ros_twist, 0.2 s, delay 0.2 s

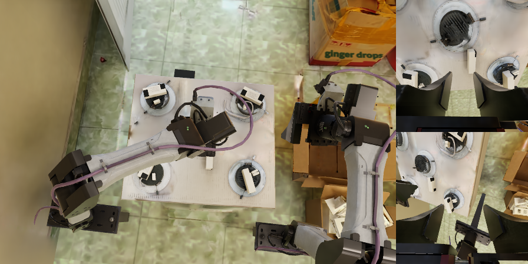R 276 -274 182, 34 39 -85, 15 -92 -36, 83. L 232 -13 104, 35 -6 -93, 0 -100 6, 44. Camera 31 -28 1037, 25 3 -97, 11 -99 0

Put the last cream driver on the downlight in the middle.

right_twist: {linear: {x: 0.002, y: 0.001, z: 0.000}, angular: {x: 0.01, y: 0.00, z: -0.01}}
right_gripper: {position: 0.083}
left_twist: {linear: {x: -0.011, y: -0.046, z: -0.028}, angular: {x: 0.04, y: 0.04, z: 0.04}}
left_gripper: {position: 0.043}
